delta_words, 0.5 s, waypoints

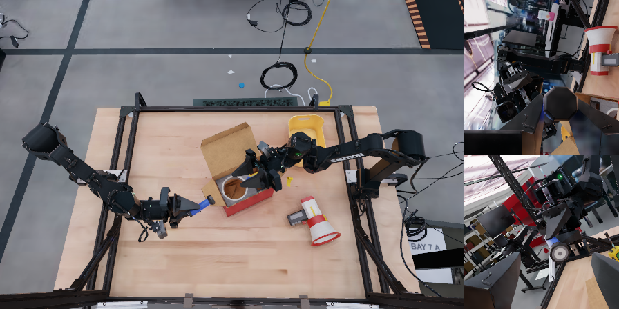R 11 766 265, -90 -8 -43, -40 58 71, 57. L -115 790 184, 100 3 2, -3 99 -16, 18. Camera 1032, -1 91 41, 100 2 0

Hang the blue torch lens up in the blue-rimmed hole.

R open 1 L right 16 up 10 away 14 tipaway 6 cw 1 tipright 7 close 18
